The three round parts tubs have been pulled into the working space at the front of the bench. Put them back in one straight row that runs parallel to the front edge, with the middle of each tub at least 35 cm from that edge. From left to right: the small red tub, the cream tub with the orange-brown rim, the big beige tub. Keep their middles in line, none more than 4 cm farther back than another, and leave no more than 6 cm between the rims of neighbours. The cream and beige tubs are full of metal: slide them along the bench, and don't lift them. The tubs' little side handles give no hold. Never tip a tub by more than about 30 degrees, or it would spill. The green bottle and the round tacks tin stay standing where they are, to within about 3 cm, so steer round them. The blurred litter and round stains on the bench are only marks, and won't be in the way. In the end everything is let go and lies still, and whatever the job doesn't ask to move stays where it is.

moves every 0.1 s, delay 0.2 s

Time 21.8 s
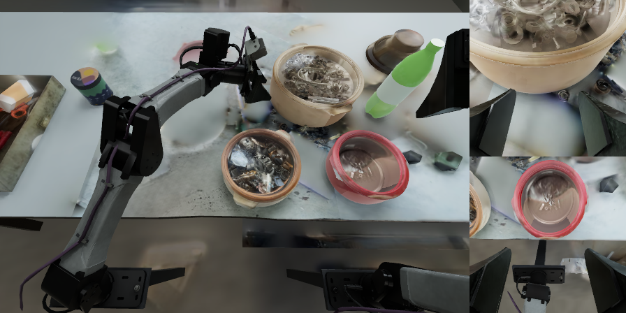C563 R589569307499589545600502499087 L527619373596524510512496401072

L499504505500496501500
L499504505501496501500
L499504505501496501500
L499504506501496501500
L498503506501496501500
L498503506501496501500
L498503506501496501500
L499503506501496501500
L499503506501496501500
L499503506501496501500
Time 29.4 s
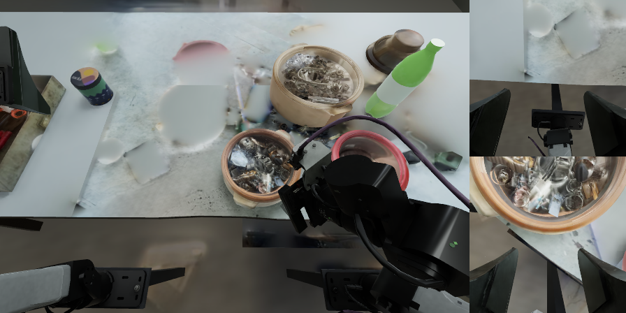C563 R533614285459572557581499559071 L411567310499588548600501502085

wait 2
R496501505503501504500
R490501511506501507500
R490517510506501507500
R492534508505501506500
R496549505502500502500
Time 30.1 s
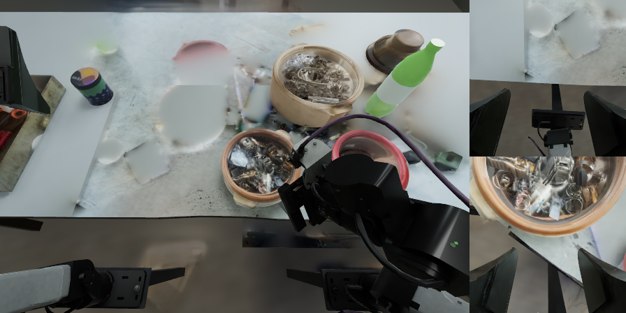C563 R532614286457568559581500559071 L411567310498588548600501502085

R496551505501500501500
R489533513502499502500
R484516520504498503500
R481501523506497505500
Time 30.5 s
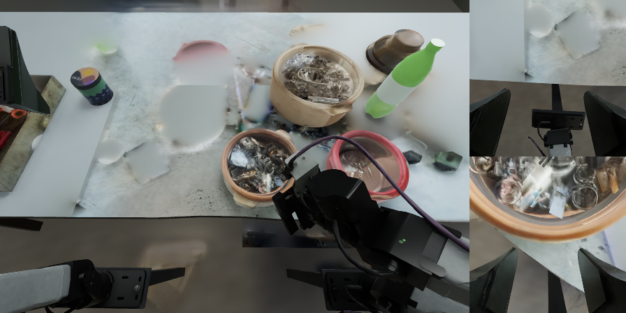C563 R533631285461573556581499558071 L411567310498588548600501502085

R482493522507497506500
R482481524510498509500
R480473525512498511500
R481469525514499512500
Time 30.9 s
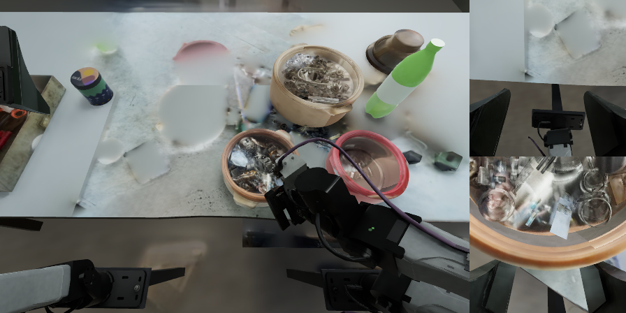C563 R530634289461573556582498558071 L411567310498588548600501502085

R478463528516499513500
R476454534519501516500
R474445541523504519500
R469441544524506522500
R463438546525507524500
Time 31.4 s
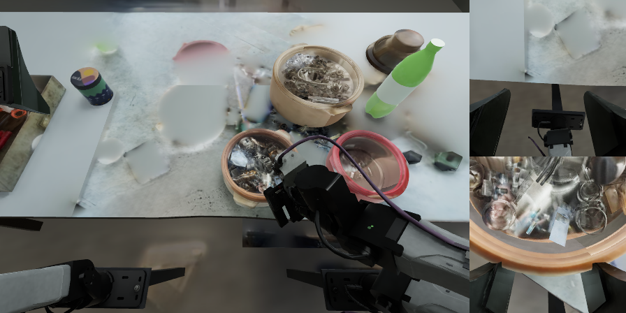C563 R530633290461572558582499557071 L411567310498588548600501502085

R461439546525508524500
R461440547525510524500
R461441548524511524500
R462443548524513524500
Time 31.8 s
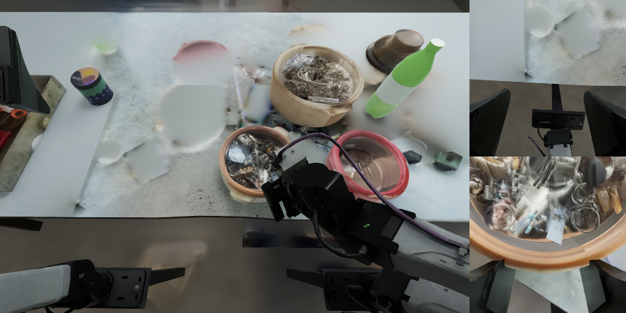C563 R527631294461566564585499553071 L411567310498588548600501502085

R461445550524514524500
R462447550524515524500
R462449552524516523500
R463451553524517522500
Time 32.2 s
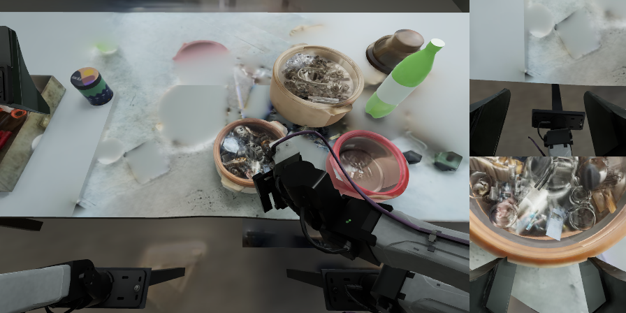C563 R521630301463559572589500546071 L411567310498588548600501502085

R465454554523517521500
R468457554522516520500
R473459554521516519500
R477461553521516518500
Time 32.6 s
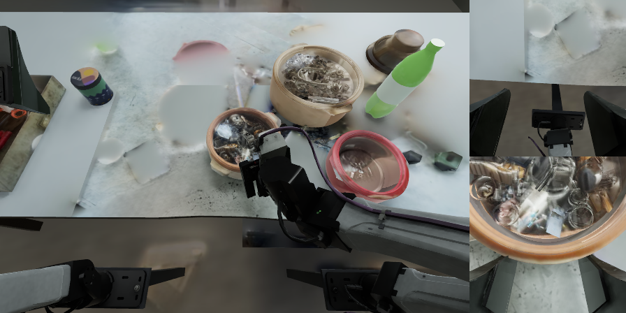C563 R514629309469551580593500537071 L411567310498588548600501502085

R481463553520515516500
R484465553519515514500
R487468552519514512500
R490469553518513510500
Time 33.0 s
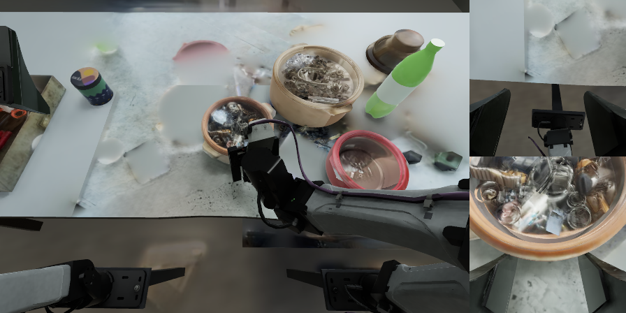C563 R507628321476541588597501526071 L411567310498588548600501502085

R493471553518513509500
R496473553517512508500
R499474553516512507500
R501475553515512506500
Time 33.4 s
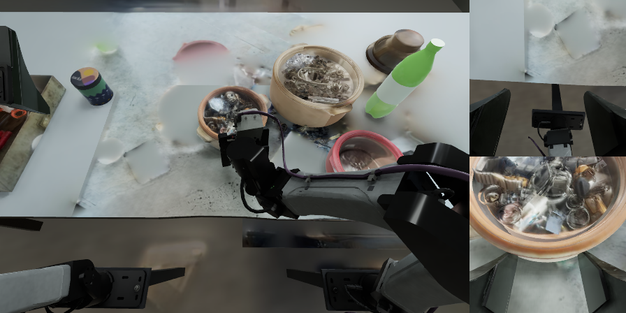C563 R502628332483534593598501518071 L411567310498588548600501502085

R503477553514512506500
R505479553514513505500
R507482552513512504500
R509485551511512503500
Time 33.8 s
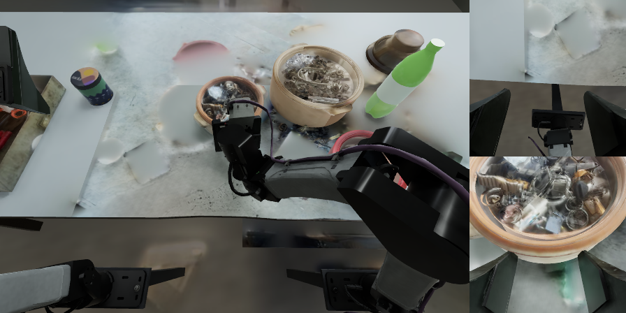C563 R499627343489528595599502511071 L411567310498588548600501502085

R512488547509511501500
R514490544508510500500
R515493538506508500500
R515495534504507499500
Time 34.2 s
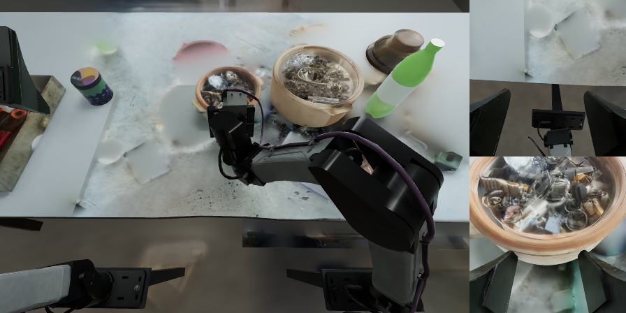C563 R496627354495523597600502505071 L411567310498588548600501502085

R516496528503505499500
R516497524503504499500
R516498520503504499500
R516499518503504499500
